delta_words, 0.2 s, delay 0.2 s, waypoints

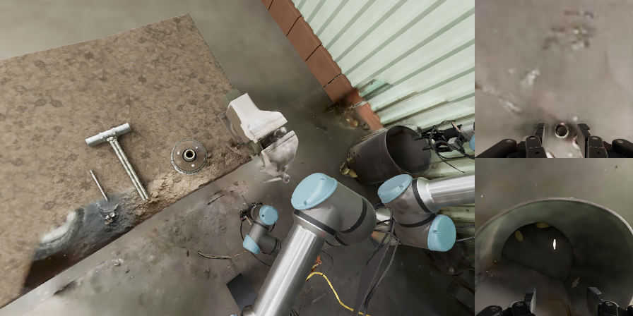R 1137 728 278, 0 100 0, -68 0 74, 60. L 348 1109 -55, 0 100 1, -85 1 -53, 41. Camera 1128, 25 95 20, 97 -26 0

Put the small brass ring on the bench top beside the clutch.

R right 0 tipaway 0 open 1 L left 1 down 4 tipaway 0 close 1
